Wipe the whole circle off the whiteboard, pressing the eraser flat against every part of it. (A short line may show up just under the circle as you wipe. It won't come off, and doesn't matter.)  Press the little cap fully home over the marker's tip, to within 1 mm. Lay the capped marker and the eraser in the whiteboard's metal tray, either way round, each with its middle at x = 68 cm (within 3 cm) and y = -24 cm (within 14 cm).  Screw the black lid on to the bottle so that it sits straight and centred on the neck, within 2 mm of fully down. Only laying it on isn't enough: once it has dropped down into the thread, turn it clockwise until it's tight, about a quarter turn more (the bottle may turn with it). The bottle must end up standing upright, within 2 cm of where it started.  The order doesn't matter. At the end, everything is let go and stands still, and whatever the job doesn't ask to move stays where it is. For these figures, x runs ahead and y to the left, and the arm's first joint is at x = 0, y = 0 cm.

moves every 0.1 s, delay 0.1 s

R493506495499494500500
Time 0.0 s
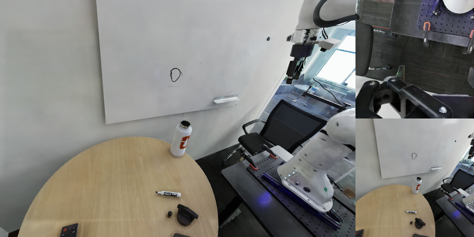C533 R647530417530595493425519437087e689468320

R487512490499489499500
R472525480497476499495
R460536472497466499495
R448548462496456499491
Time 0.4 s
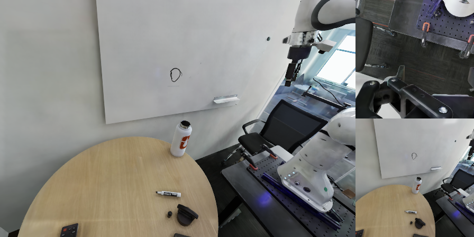C533 R643534414533594494434518427084e690468321

R443554455495450499500
R443558450495446499493
R445558448494444499500
R449559445493443499491
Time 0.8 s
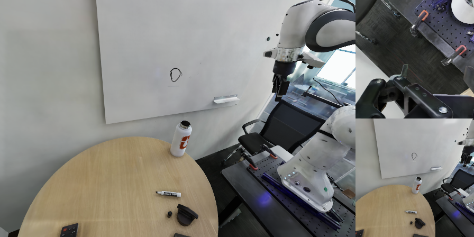C533 R623551399535593508485514402074e696468326

R452559443491443498495
R455560440490442497491
R456560438489442497495
R455560438489441496491
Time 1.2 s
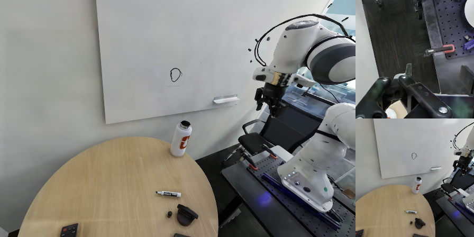C533 R611566383531593519536507407066e697466332

R454560437488441496500
R452561438488441496492
R450562438487442495495
R448563439487442494493
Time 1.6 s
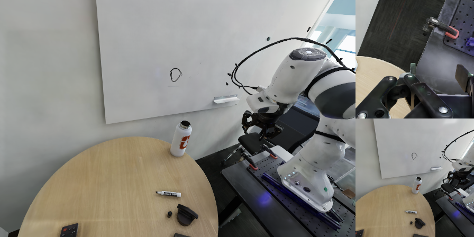C533 R596586362518595525587497451055e686462341

R445563441488441494500
R441563442488441494495
R438563441487441495500
R437564439486441495500
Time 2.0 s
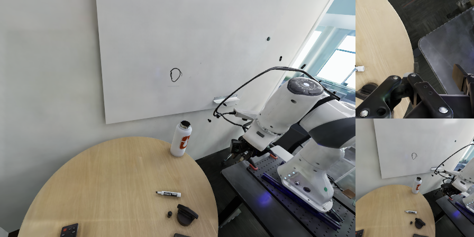C533 R581603346507597523599491510048e662460346

R437565438486441495500
R438564439486443496500
R439564440486445496500
R445557447487452497500
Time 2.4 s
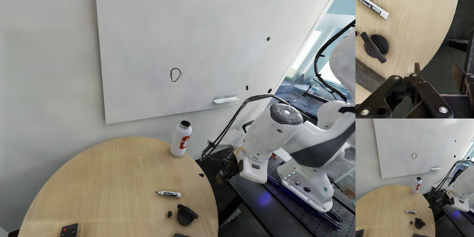C533 R566620329500599513576491564048e636467350

R450550453488458498500
R460538464490468499500
R467528472492476499500
R476516483494485500500
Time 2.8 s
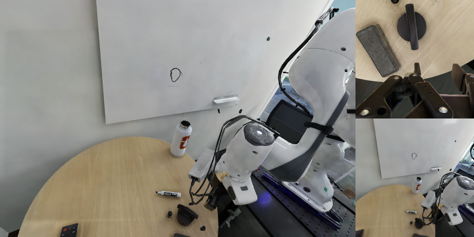C533 R556633317501600503548497588048e618477353

R483508490496491501500
R488502495498495502500
R491499497499497502500
R493498498
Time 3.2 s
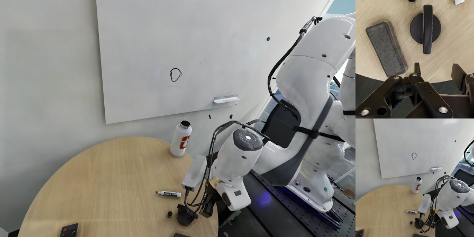C533 R553635315501600501543498590048e614481354

R493498498
R495498498
R497499499
hold
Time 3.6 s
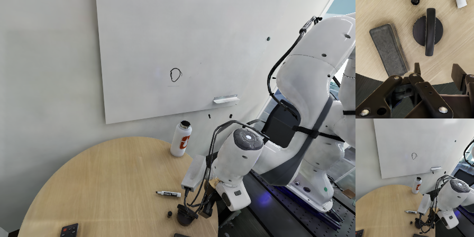C533 R552635315500600501541499591048e614481354

hold
hold
hold
hold
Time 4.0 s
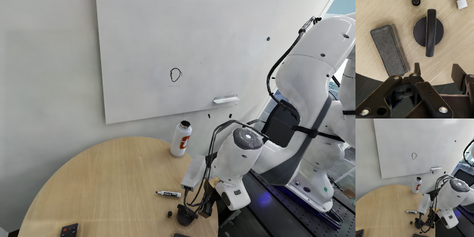C533 R552635315500600500541500591048e613482355

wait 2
R496508502
R492516504
R485530507500499500500
R479542510
R478549510
R478552508
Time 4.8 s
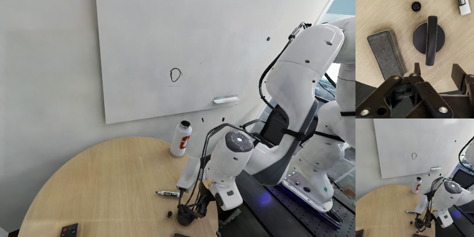C533 R548643317500600500540500592048e607488356

R482547505
R485540503
R489526501
R492514500
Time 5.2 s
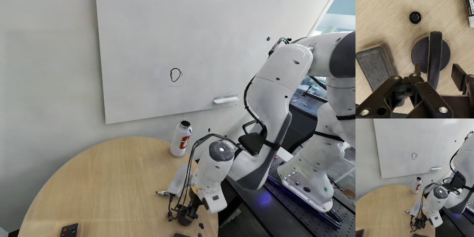C533 R544654319501600499540501592048e601497356

R494505500502500501460
R496501501502500501460
R498500501502500501460
R500500502501501500465
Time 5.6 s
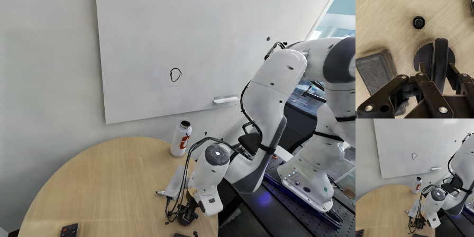C533 R543657318500600499539501592030e599500355

R501499502501501500475
R502499502500501500483
R502499502500501500483
R502499502500500500483
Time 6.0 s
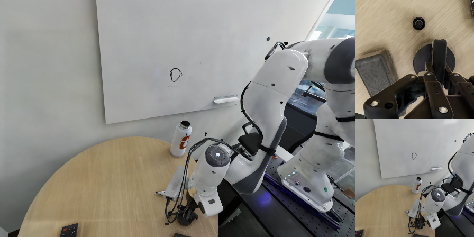C533 R542657318500600500539500592017e599500355

R502499502
R502499502
R502499502
R502499502
R502499502
R502499502
R502499502
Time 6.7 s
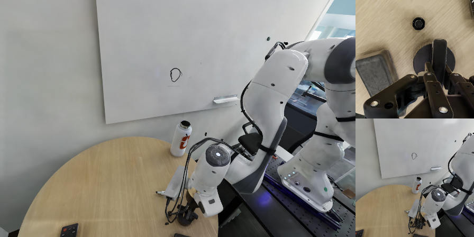C533 R542657318500600500539500592017e599499355

R502499501
R501499501
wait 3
R501487500
R501475500
R498456512502503500490
R497441523504505500490
